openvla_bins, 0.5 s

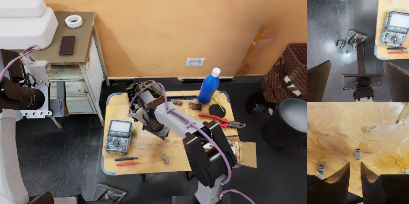R 44 151 846, 0 48 88, 51 -75 41, 17. L -315 32 604, 0 4 100, 100 -5 1, 87. Camera 847, 1 -49 -87

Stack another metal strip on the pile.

132 138 133 124 131 126 48 128 128 128 128 128 128 255
